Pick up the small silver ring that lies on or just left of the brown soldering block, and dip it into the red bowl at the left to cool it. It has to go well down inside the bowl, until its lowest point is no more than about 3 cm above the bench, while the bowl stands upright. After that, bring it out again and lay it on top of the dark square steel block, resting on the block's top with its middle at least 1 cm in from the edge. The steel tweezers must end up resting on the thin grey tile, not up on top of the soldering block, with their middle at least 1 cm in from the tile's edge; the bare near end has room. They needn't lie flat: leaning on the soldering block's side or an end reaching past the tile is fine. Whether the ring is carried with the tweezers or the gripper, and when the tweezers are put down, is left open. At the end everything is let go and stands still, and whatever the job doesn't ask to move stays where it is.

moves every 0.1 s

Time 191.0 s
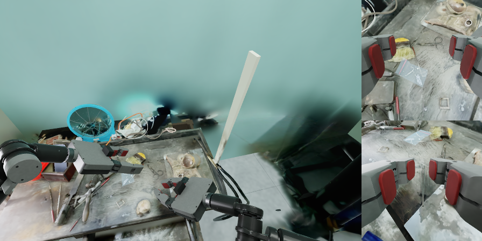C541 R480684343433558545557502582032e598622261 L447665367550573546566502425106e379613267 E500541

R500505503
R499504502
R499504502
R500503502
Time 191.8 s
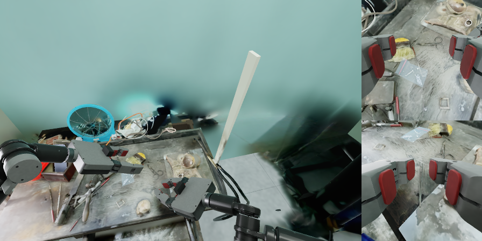C541 R480687345433558545557503582033e598622262 L447665367550573546566502425106e379613267 E500541

R501503500
R500502500
R500502500
R500502500
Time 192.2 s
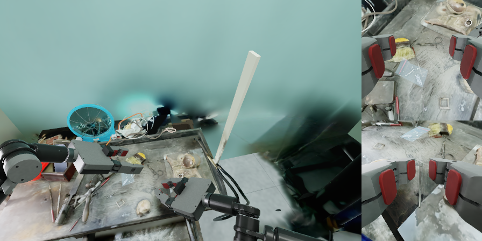C541 R480687345433558545557502582032e598622262 L447665367550573546566502425106e379613267 E500541

R500502500
R500502500
R500502500
R500502500
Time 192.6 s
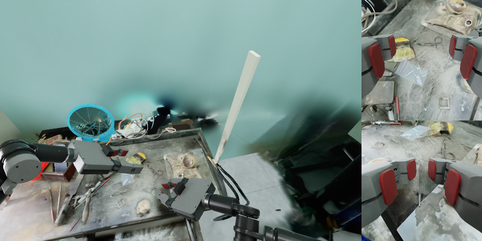C541 R480688345433558545557502582029e597622262 L447665367550573546566502425106e379613267 E500541

R500502500
R500502500
hold
hold
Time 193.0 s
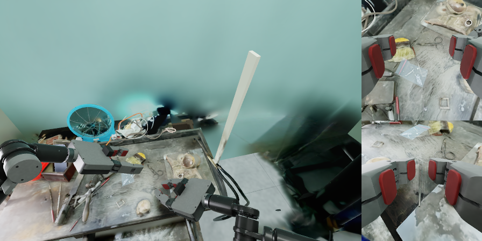C541 R480689345433558545557502582030e597622262 L447665367550573546566502425106e379613267 E500541

hold
hold
hold
hold
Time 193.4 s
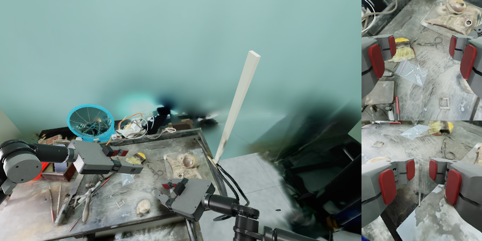C541 R480689345433558545557502582033e597622262 L447665367550573546566502425106e379613267 E500541

hold
hold
hold
hold
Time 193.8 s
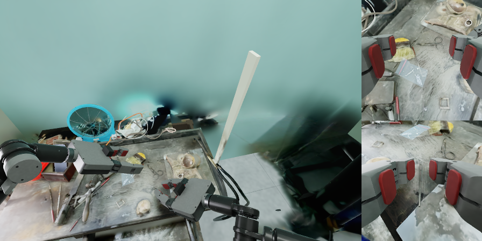C541 R480689345433558545557502582034e597622261 L447665367550573546566502425106e379613267 E500541

hold
hold
hold
hold
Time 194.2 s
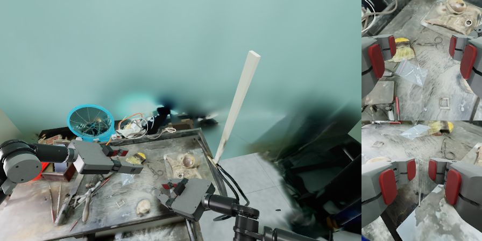C541 R480689345433558545557502582030e597622261 L447665367550573546566502425106e379613267 E500541

hold
hold
hold
hold
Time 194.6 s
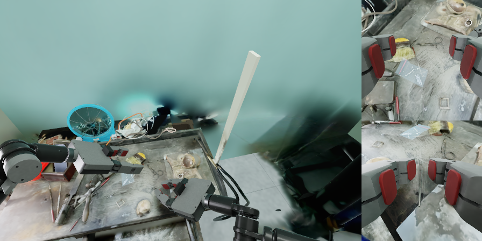C541 R480689345433558545557502582030e597622261 L447665367550573546566502425106e379613267 E500541

hold
hold
hold
hold
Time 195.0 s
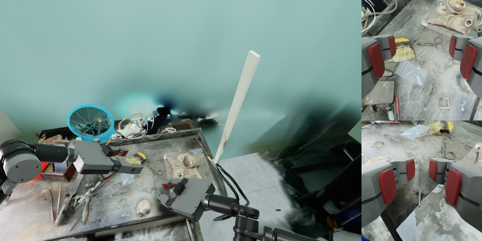C541 R480689345433558545557502582031e597622261 L447665367550573546566502425106e379613267 E500541

hold
hold
hold
hold
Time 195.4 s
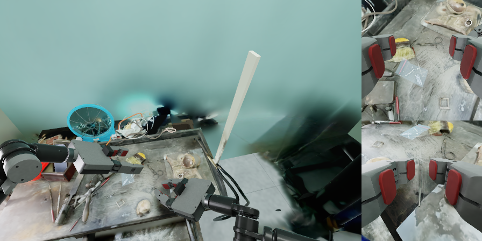C541 R480689345433558545557502582033e597622261 L447665367550573546566502425106e379613267 E500541

hold
hold
hold
hold
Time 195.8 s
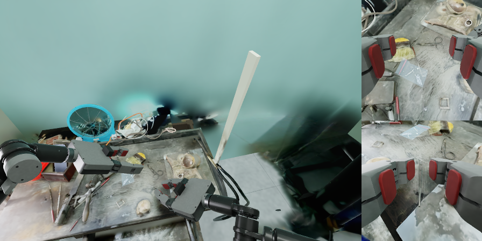C541 R480689345433558545557502582033e597622261 L447665367550573546566502425106e379613267 E500541

hold
hold
hold
hold
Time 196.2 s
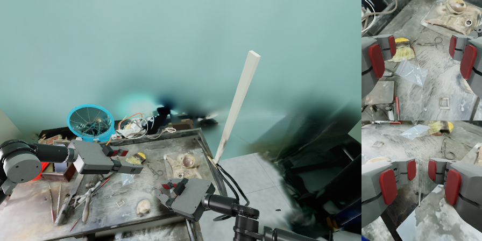C541 R480689345433558545557502582031e597622261 L447665367550573546566502425106e379613267 E500541

hold
hold
hold
hold
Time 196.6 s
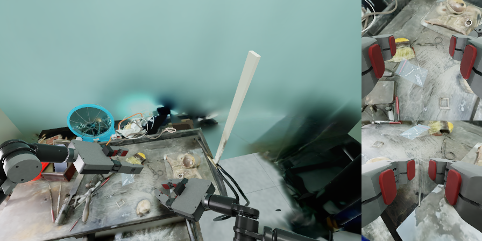C541 R480689345433558545557502582030e597622261 L447665367550573546566502425106e379613267 E500541

hold
hold
hold
hold
